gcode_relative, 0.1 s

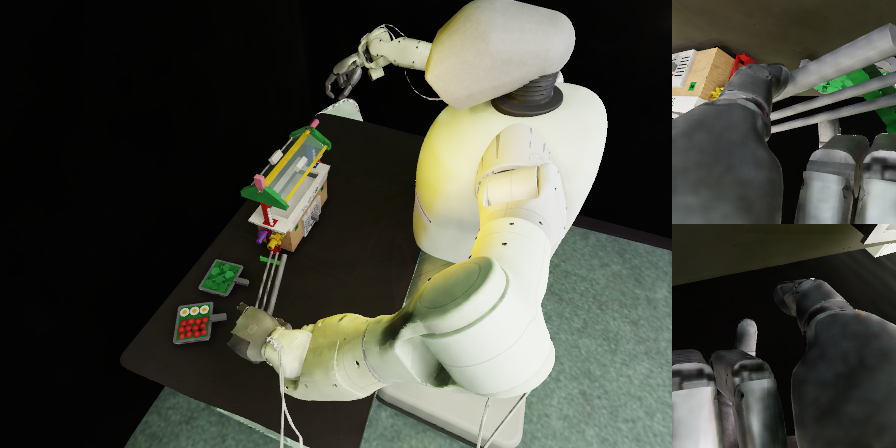R 539 -402 206, 10 62 -77, -90 38 19, 26, tips -31 -79 199, -28 -109 198, -15 -76 100, 4 -80 92, 22 -87 79. L 415 425 139, 25 -41 -88, 97 18 19, 38, tips -36 82 196, -35 130 196, -12 79 98, 5 80 91, 24 86 80. Camera 148 690 863, 22 -61 -76, -94 -34 0

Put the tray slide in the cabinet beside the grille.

T1 G91 G1 X0.0 Y0.0 Z0.0 A0.0 B0.0 C0.0 S28.1
T2 G91 G1 X10.7 Y-14.3 Z15.9 A-2.0 B-1.0 C0.5 S25.4
